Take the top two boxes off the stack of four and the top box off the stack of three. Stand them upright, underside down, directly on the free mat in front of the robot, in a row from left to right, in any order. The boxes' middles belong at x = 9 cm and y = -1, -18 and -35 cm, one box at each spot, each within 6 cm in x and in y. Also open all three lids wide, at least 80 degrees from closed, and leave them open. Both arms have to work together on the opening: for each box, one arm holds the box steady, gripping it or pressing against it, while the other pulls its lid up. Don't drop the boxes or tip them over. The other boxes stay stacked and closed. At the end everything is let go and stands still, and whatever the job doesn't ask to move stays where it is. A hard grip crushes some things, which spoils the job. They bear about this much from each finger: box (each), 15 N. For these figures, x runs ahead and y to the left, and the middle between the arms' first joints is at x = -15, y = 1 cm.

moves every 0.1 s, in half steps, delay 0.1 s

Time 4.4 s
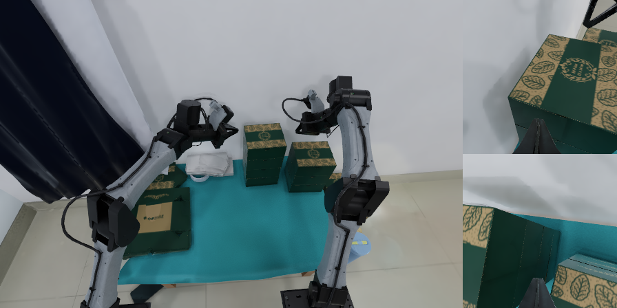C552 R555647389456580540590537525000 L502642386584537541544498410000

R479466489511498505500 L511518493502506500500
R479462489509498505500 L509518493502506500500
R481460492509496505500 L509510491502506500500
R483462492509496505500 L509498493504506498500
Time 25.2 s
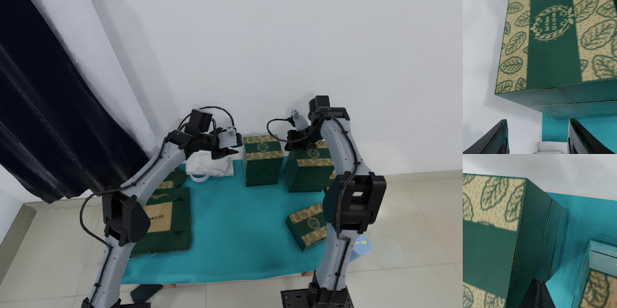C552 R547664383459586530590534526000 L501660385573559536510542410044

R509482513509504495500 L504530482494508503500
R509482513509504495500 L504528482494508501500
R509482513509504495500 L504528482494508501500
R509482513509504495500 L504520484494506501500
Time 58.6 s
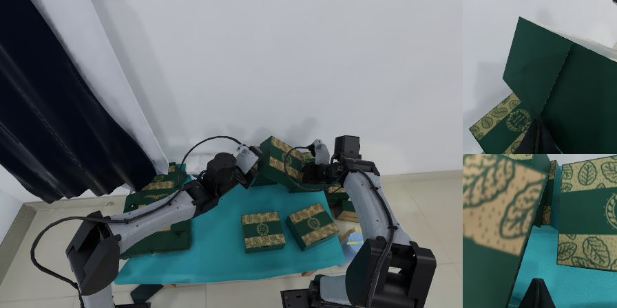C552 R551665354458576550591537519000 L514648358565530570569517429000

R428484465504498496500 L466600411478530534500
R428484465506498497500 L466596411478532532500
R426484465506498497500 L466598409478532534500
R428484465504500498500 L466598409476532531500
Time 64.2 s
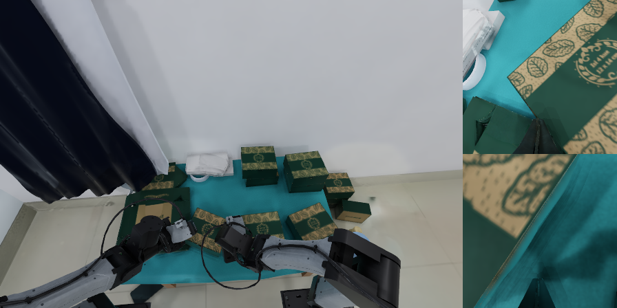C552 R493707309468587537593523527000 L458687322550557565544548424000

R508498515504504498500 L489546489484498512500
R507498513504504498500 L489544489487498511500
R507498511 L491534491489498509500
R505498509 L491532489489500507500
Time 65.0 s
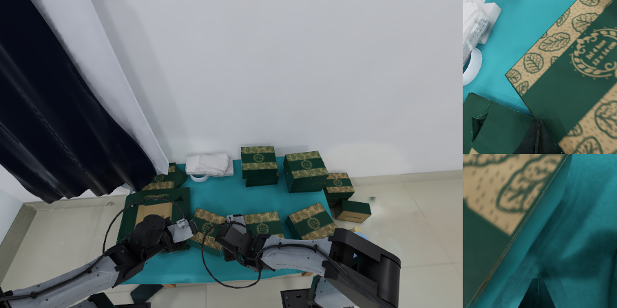C552 R493707310469587539594522526000 L458689323547560564543547423000

L495522487494502503500
L495522487494502503500
R504496498502502500500 L493516491492508503500
R508492497504502500500 L488512497490514503500
R513486495508504503500 L486506500485528504500
R515480494509504505500 L491496507486540502500
R511476495507504505500 L506458531501548492500
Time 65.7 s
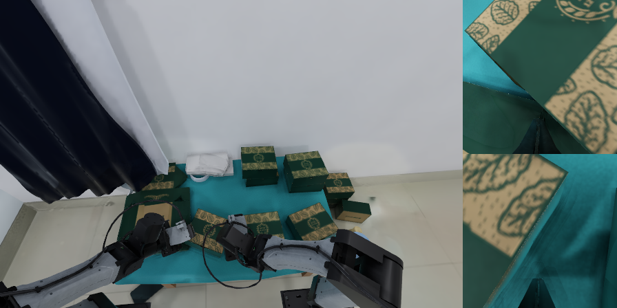C552 R495706311470586542595521525000 L451699318546575547533534412000

R503474494504502502500 L519440545510554487500
R499478492 L522454537512556487500
R493478493 L522464533511556489500
R482472498501500506500 L525474531513552489500
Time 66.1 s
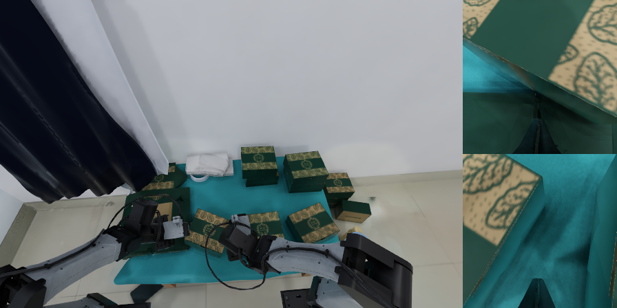C552 R497704311472586543595519524000 L451700319557578526513523403000

R478470499503500508500 L526478535518546488500
R471470503503500508500 L530472534522534488500
R467470504503500508500 L530466532521522490500
R467474506503500508500 L529460530521510492500
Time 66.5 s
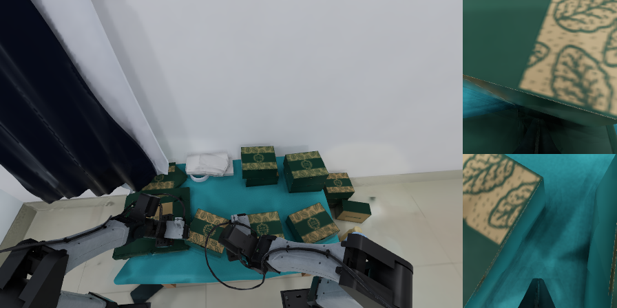C552 R496703311471585544595520524000 L454703318563577513496520402000

R473482503 L527462527521500494500
R482488502 L524464521521488494500
R488488503 L516466514519478496500
R489488505 L505470505514468498500
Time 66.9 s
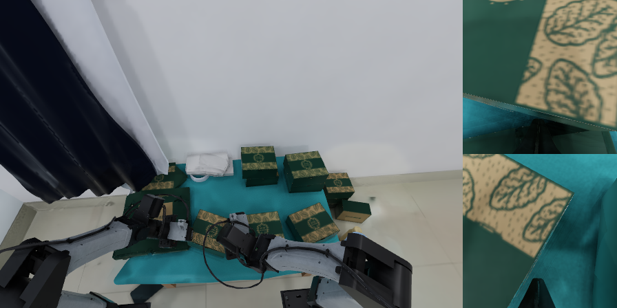C552 R495702312471585544595521524000 L457703316563576515496523403000

R493488505 L505470507514464498500
R493488507 L505472505512462497500
R493488509 L506472503513462495500
R491486509500496504500 L504472504513460495500
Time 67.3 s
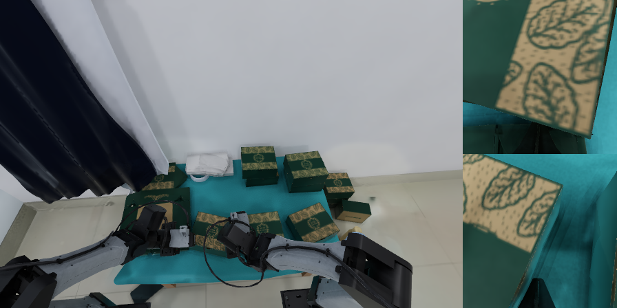C552 R496702313471584545595520522000 L458703311559577524508524403000

R489488507498494504500 L500470514515460496500
R487486505497494506500 L499468524515464496500
R486486502497494506500 L499470528515468496500
R484486502499494506500 L499476528515472494500
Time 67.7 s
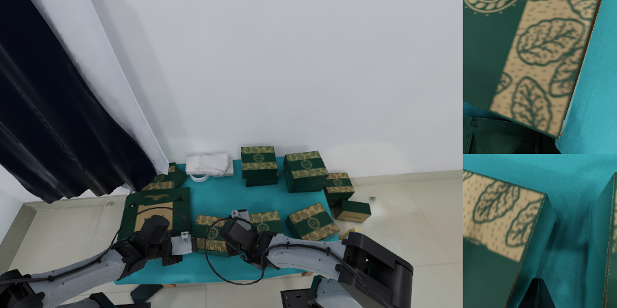C552 R497702314472585545595520523000 L458704308554578531520524405000

R484486502499496506500 L499476528517478494500
R484486502499496506500 L499480528515484496500
R484486502499496506500 L499486528512488497500
R484486502499496506500 L499484526512490497500
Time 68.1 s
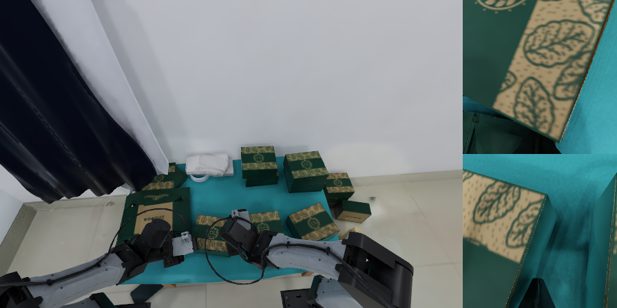C552 R497702314471585544595520523000 L458704309553577535526525407000

R484486502499496506500 L499484524512490497500
R486488500 L497484524512492497500
R488490499 L497484524512492497500
R490492497 L497484522512492499500
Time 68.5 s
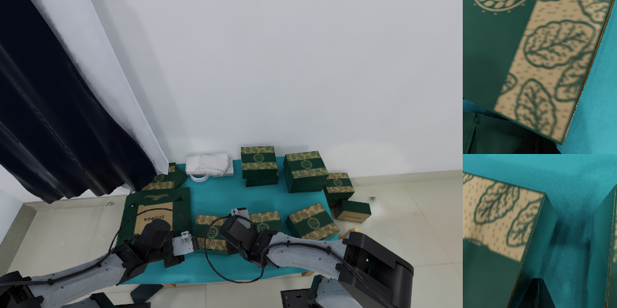C552 R497701316471584545595521523000 L458704309553577536526525407000

R491494495 L497484524512492499500
R493496495 L497484524512492499500
R493496495 L497484522512494499500
R493496495 L497484522510494499500
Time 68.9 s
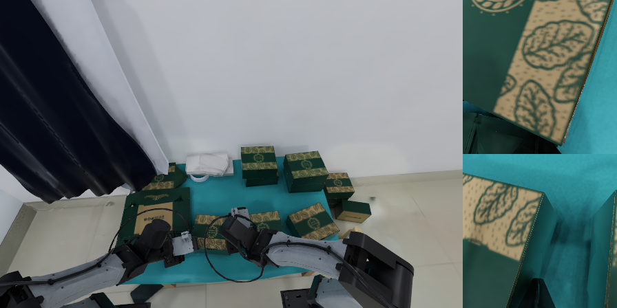C552 R496701316471584545595521523000 L458704309553576537527526408000

R493496495 L498486518508494499500
R496498496 L503486512506496497500
R498498496 L505488509504498496500
L505488505
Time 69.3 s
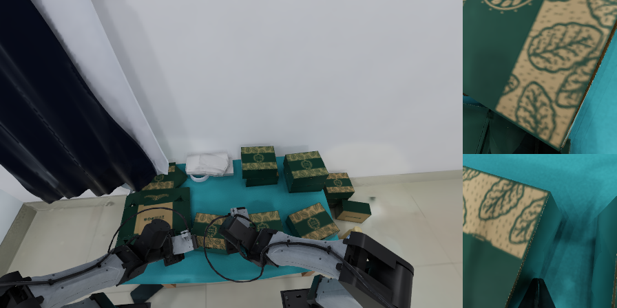C552 R496701315469584544595522524000 L457704311550576541530530409000

L508488503
L508488501503502494500
L508490501501504494500
L508492501
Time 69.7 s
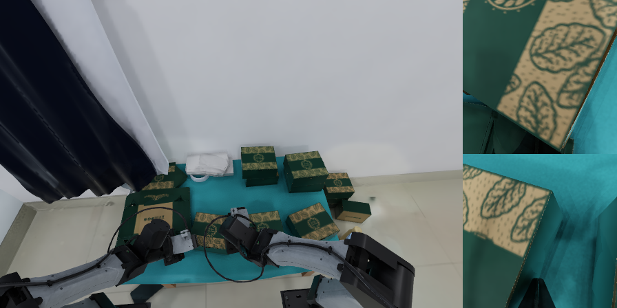C552 R496700315469584544595522524000 L457703312550575543530531410000

L508496497
L508496497
L506496499
L506496499
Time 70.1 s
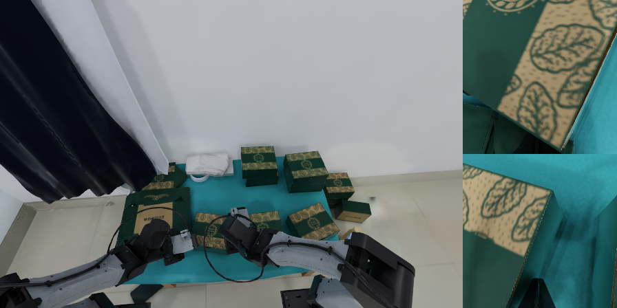C552 R496700315469584544595522524000 L457703311551575542530530410000

L506496499
L506496499
L506496501
L504498500
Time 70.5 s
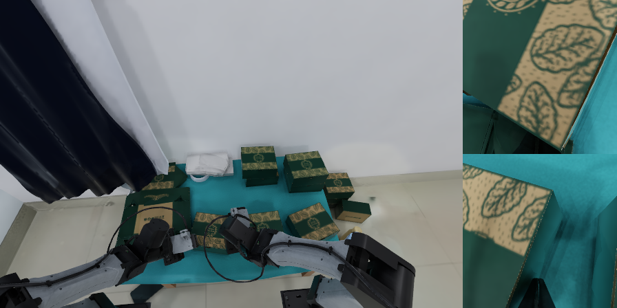C552 R496700315469584544595522524000 L457703311551575541530529409000

L504498500
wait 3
R500506498 L500496500
R500508498 L498494500
R502510498 L494486501
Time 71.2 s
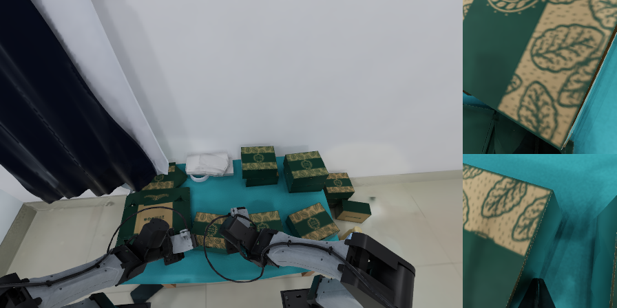C552 R496700315469584545595522524000 L457702312552575541530530409000

R504514498 L488480503
R510512497 L485472506
R517510494 L483464510
R523496493497500494500 L482452514
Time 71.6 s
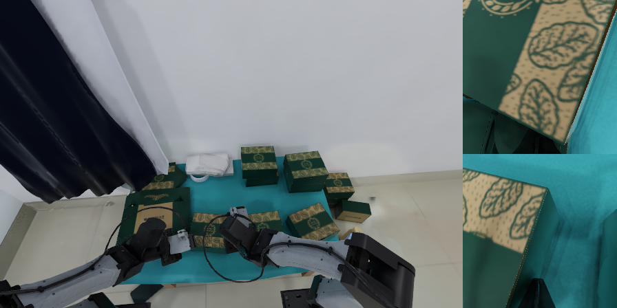C552 R494699316467583545594524524000 L456699310554574539528528408000

R525482495497502494500 L478448514505496505500
R528460501499504494500 L478440514503494506500
R525438509503504494500 L478438514503492506500
R535430514506504497500 L505444523502490502500
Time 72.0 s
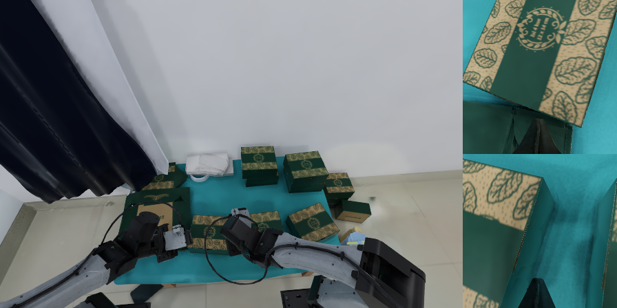C552 R497694312467585540594524526000 L456689311556573538527527408000

R548438516509504495500 L531454528498490500500
R563464513507504493500 L549482528490486499500
R569482516507506491500 L555506525486484500500
R575498513505504489500 L559516529486480500500
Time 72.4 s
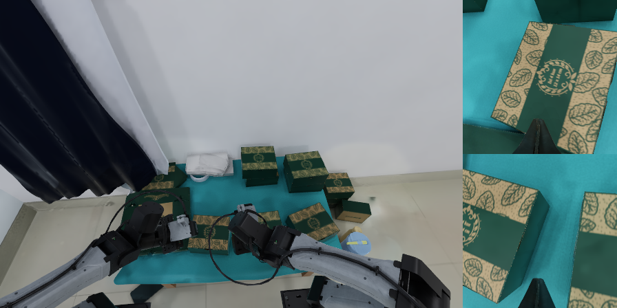C552 R502685312465583543593525528000 L466681314562570536527525407000

R563512509502504486500 L531514528490480503500
R570526502498504482500 L532514532490478501500
R579532499498504480500 L542514535490478501500
R589530496498504482500 L560514537490478499500
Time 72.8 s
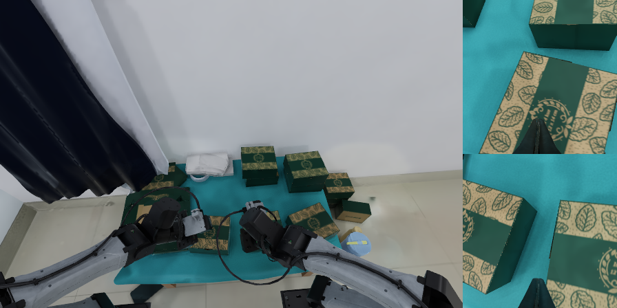C552 R509683312465583544593523529000 L477681317565568534529519406000

R570526500500504484500 L537516531492480503500
R569528498498502484500 L537516531492478501500
R575532495496502481500 L544516535492478501500
R585532494496502479500 L560516539490478499500
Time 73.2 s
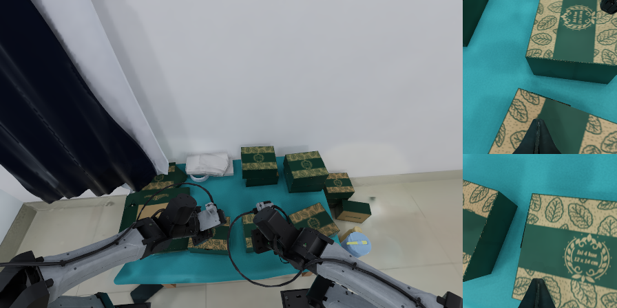C552 R517683311467583545593521530000 L489681319568566532531513406000

R567528496498502484500 L536518532492480503500
R567530494498500484500 L538518535492480501500
R574532491496500481500 L548516538492480501500
R582532488494500481500 L564518540490480499500
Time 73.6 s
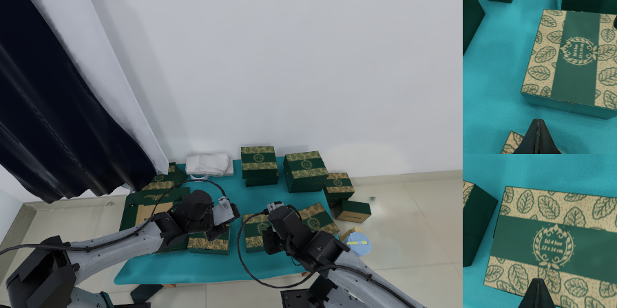C552 R526682311469583546594518530000 L500681323570564530534507406000

R561530491494500483500 L541522531492480503500
R560530489494498483500 L540522533492480501500
R568532486494498483500 L548520538492478499500
R578530485494498483500 L564520542492480499500
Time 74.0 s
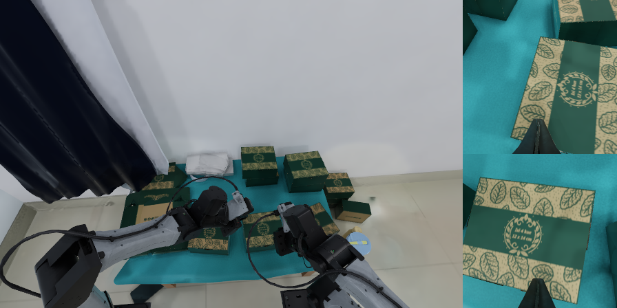C552 R534682310472584547594515531000 L511681326573561529536501407000

R558528487494496485500 L540524533492480503500
R552528484491494487500 L540524535492480501500
R559532481491494487500 L550522538492480501500
R569528480491496487500 L566524542490480499500
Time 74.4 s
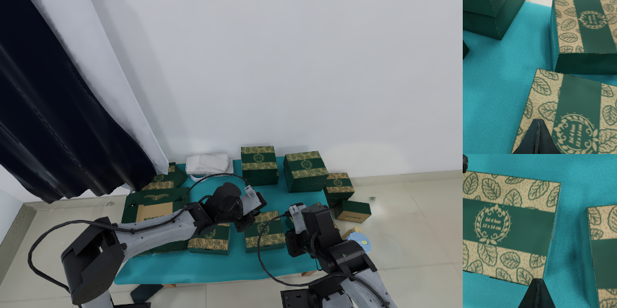C552 R543682310474584548595511530000 L522680329576559528537496407000

R548528482491492489500 L543528531492480503500
R545526481491490489500 L541530531490480503500
R551524480493490491500 L550528536490480501500
R561522479493492491500 L564530542490480499500
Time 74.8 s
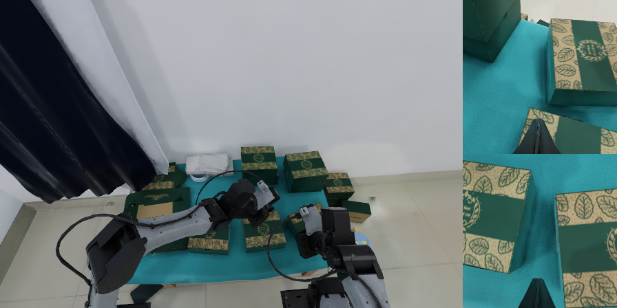C552 R551683308478585548595508530000 L534679332579555527538490408000

R542518483495490493500 L541538531489482505500
R538516484495486493500 L541542531489482505500
R546514483493488493500 L550536534488480503500
R556512484493490493500 L564534538488480501500
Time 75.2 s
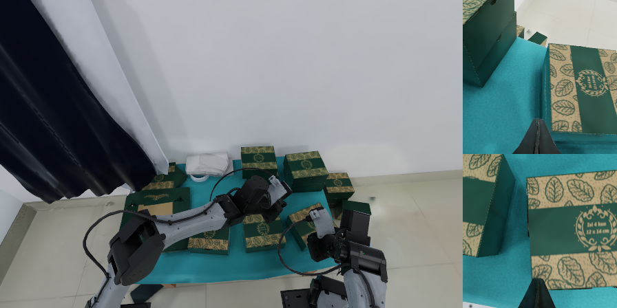C552 R559685307480586547595505532000 L545679335582551526539484409000

R539504491496490496500 L541540529489482505500
R541500491501488494500 L541542531489482505500
R548500489499490494500 L548540536488480503500
R552502488498492496500 L558540539488480501500
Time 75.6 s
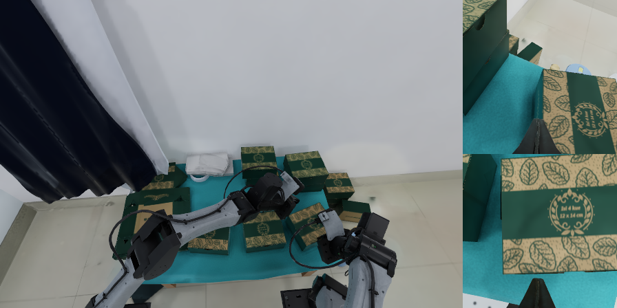C552 R567685306481587546594503534000 L556679338584548526540479411000

R540502489498492496500 L541546531489482505500
R531512490498492498500 L531552526489482505500
R529518489498494498500 L523552527491482505500
R527522489 L521552527491482507500
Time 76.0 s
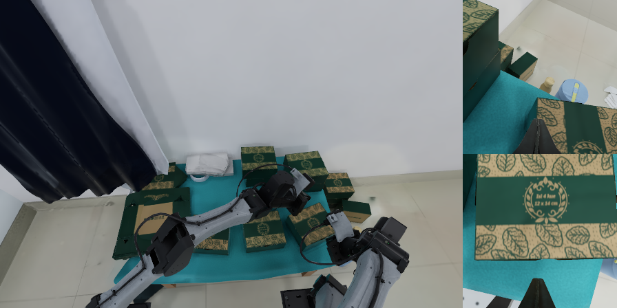C552 R572686305481587546593500537000 L565679340586545525540473412000

R523522489 L515556526493484509500
R516522488 L509554523495484509500
R510526487494500503500 L499554522495484509500
R504530486493502505500 L494554519495484509500
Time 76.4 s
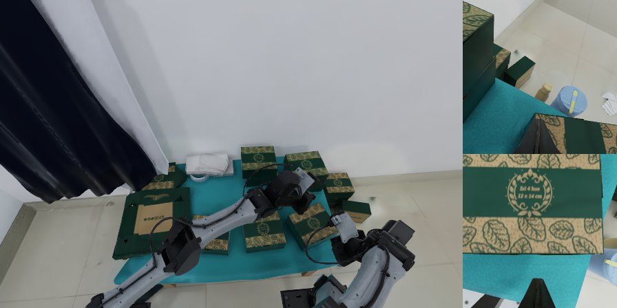C552 R576687306483586547592497539000 L569681341586545525540471413000

R500536484493504507500 L492554519497484512500
R496540481491506509500 L492556519497486512500
R494540481491506511500 L492556519497486512500
R494532481491506511500 L490556517497486512500
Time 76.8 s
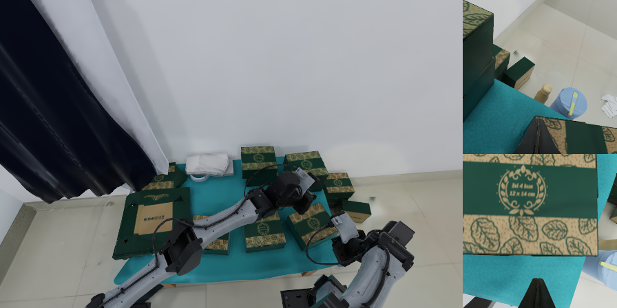C552 R577689306484586548591495540000 L570682342586544525540471413000

R492528481489506511500 L488552517497486512500
R492524481491506509500 L488550517497486512500
R492524481491506509500 L488550515497486512500
R492526481491506509500 L488550515497486512500
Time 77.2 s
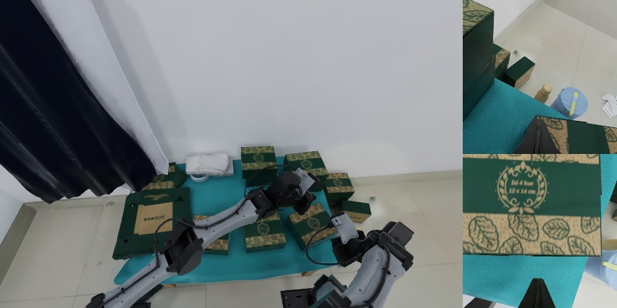C552 R577690306483586548592496540000 L570683342586544525540470413000

R494524481491506509500 L488546515497486512500
R496518485491504507500 L488538513499488510500
R499510490493502505500 L493524509499492508500
R497508492496502504500 L495508505
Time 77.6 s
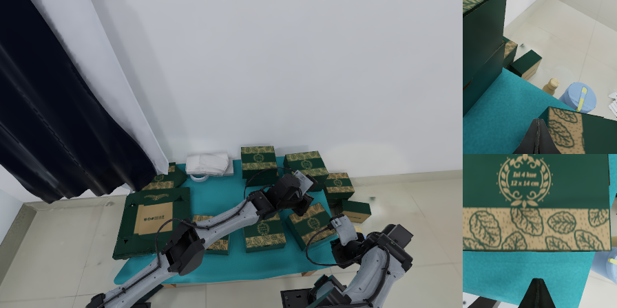C552 R577692305482587546592499538000 L569688343583549528546471416000

R499506494
R498504496 L502490502
L504482500
L502482500
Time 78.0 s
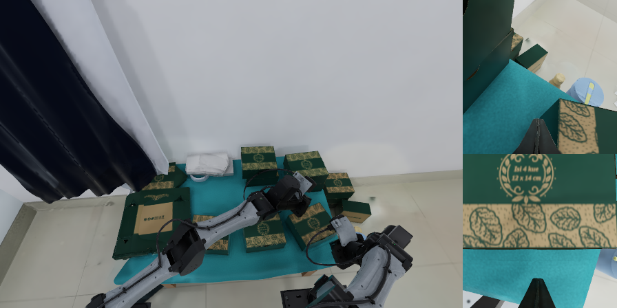C552 R576693304481587545592501538000 L568690344581550529547471417000

L502488498
L500496498
L500496498
L500496498
L500496498
L500496500
R496504498 L496498500
R491510495 L492502501
R487516494500502500500 L488510501
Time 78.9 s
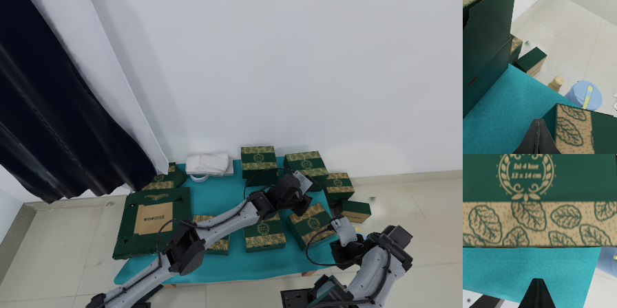C552 R576694303480587544593502538000 L568691344581550529547471417000

R484516496 L484506502
R489510505 L488488501503502494500
R492502513 L490496497
R494498519 L495498487
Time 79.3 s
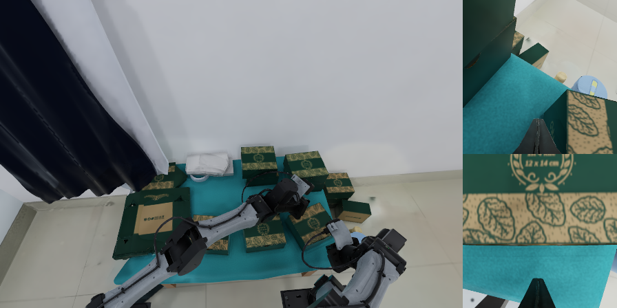C552 R574696303480588544592502538000 L568694343582549530547471417000

R493498521 L498500484
R496498518 L498500484
R497500512500506500500 L501502478
R497500510 L501502474
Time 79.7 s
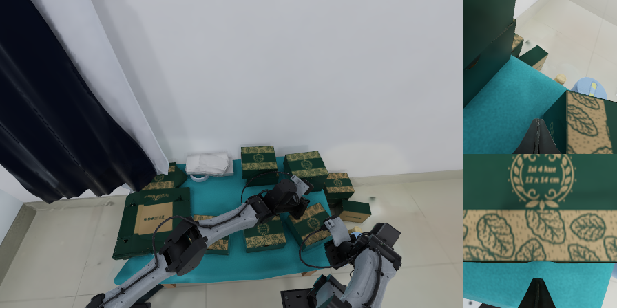C552 R573696305481588544593501538000 L567694343582548530547471416000

R497498508 L504504470
R499498508 L506506468
R501498508 L504508470
R501498506 L501508476
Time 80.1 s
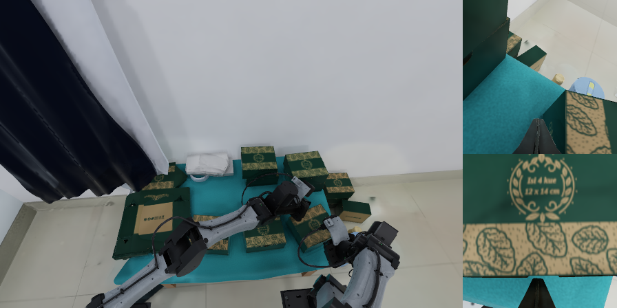C552 R573696305481588544593502537000 L568694341583548530547472416000

R499498506 L498508480
R499496506 L500508480
R499496506 L500508480
R499496506 L500508480
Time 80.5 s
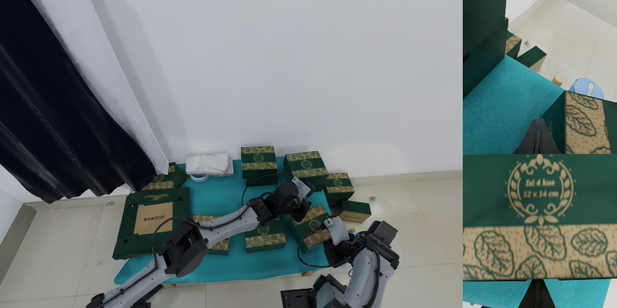C552 R573697305482588543593501536000 L568694341582548531547472417000

R499496506 L500508480
R498496504 L502508482
R498496504 L504508484
R498496504 L504508484
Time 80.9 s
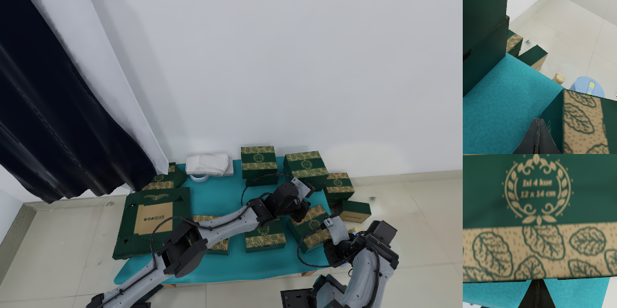C552 R573697305483588544593501536000 L568694341582548531548472417000

R498498504 L504508486
R498498504 L504508486
R498498504 L506508487
R498498504 L505506489
